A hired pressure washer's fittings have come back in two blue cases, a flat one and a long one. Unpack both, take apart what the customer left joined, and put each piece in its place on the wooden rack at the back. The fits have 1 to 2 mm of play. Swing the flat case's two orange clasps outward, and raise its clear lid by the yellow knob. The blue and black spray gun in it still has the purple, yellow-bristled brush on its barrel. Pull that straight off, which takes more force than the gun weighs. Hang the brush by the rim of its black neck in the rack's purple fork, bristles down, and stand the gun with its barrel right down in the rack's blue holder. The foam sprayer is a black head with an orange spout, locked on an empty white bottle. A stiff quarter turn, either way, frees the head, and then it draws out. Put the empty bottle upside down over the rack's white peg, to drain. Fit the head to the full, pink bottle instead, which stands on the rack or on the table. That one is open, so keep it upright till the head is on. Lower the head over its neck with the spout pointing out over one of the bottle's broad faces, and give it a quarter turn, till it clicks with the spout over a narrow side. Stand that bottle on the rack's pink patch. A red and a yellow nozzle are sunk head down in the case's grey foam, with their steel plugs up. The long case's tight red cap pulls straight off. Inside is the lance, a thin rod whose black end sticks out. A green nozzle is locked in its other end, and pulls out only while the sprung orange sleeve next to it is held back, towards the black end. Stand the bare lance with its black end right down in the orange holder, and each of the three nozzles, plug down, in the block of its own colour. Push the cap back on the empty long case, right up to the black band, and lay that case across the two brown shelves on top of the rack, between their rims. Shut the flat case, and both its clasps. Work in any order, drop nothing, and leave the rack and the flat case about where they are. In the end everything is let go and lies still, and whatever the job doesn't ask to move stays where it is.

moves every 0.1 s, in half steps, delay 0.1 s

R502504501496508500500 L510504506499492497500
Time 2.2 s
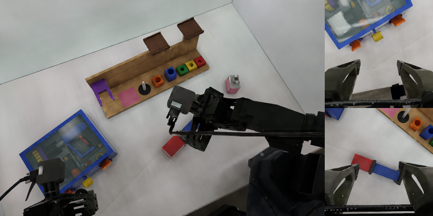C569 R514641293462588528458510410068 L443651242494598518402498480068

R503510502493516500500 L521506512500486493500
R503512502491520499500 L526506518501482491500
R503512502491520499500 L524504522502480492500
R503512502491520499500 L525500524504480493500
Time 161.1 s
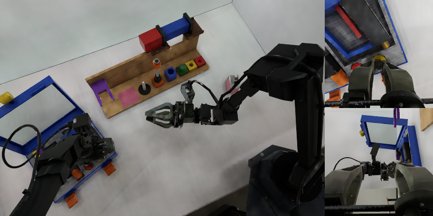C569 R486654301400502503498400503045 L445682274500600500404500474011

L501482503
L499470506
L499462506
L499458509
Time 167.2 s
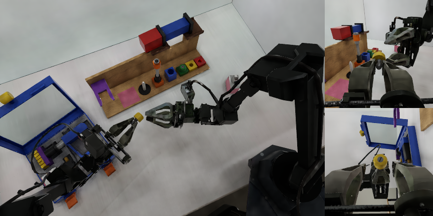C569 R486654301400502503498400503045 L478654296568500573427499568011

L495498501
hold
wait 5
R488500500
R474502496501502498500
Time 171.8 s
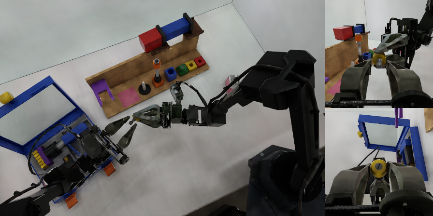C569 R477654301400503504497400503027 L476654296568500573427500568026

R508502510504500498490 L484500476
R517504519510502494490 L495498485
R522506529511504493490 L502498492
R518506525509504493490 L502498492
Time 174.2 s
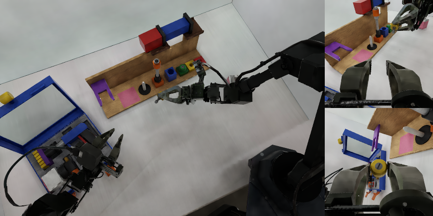C569 R497660322404525513472409470027 L465657287542533584412492547026

R527506525512502491490 L494506490490494508500
R527506528512502491490 L494506490489492510500
R525506529515500490490 L494506490489492510500
R525504529514500492490 L496508491490492508500
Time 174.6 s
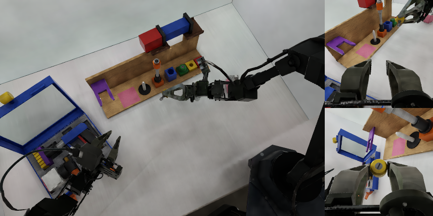C569 R501661325405529515468412465027 L463657286537539584411489544026

R524502530514500492490 L493508489490492508500
R524504530515500490490 L491510488489490507500
R525504532515500490490 L491508488488490509500
R524504533515500490490 L493508489488492509500
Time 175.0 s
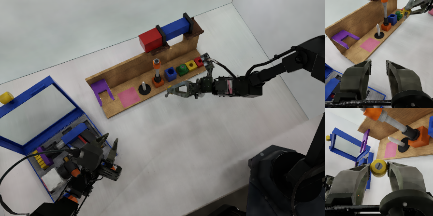C569 R505662328407533516463417459027 L461658284529546584409487539026

R524504533515500490490 L493508489488492509500
R519502527513500494490 L494508490491492507500
R520502528514500492490 L493510489490492506500
R522504529515500490490 L491512488487492506500
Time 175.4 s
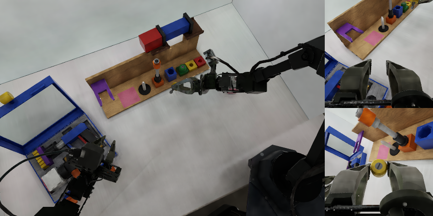C569 R509663332409537518459422452027 L459659283522552582408484535026

R524504533515500490490 L488512486486490508500
R524504533515498490490 L489512487487488506500
R524504533515498490490 L489510487487490506500
R522502534518498490490 L488512486485490505500
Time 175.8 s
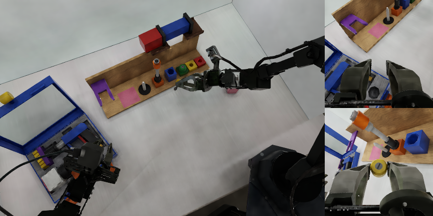C569 R513664336411541520455429446027 L456660281514559580406482530026

R522504534519498488490 L488512486484488507500
R523504535519498488490 L488514486484488504500
R525506536516496489490 L488512486484488504500
R520502533514498492490 L488510488486490503500
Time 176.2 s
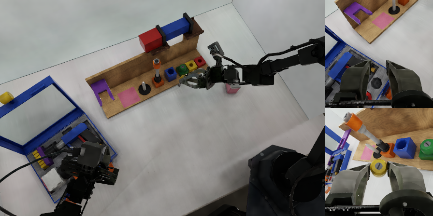C569 R516666340414545522452438438027 L453662278506566575405481525026

R520502533515498490490 L489510491486488503500
R520506533516496489490 L486510492485488502500
R521508536517494487490 L485508494483486501500
R521508538517496487490 L482506494485486502500
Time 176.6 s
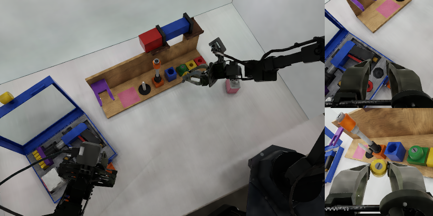C569 R519666345416549523450447432027 L450664274499573568404481520026

R516504528512498491490 L492502502490492501500
R514508527511498490490 L492502502490490501500
R515510533514494488490 L487504502486488501500
R518510536517494487490 L484506500484486500500
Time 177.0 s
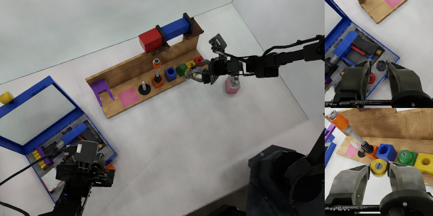C569 R522667348419553525449456426027 L447665272493579561403481514026

R519510535516494489490 L487506499484486500500
R517514534514494488490 L487506499483486497500
R516518535515494486490 L487508499481484496500
R516520540516492484490 L485510498480484495500
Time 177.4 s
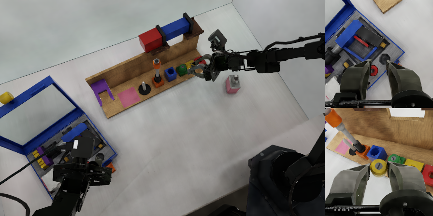C569 R524668353422556526450468419027 L444667270488585551402482507026

R514518532513494487490 L491512499484486495500
R512518531512494488490 L489512498484486495500
R509518531513494487490 L488512500482486494500
R508518533513494487490 L488512500482486494500
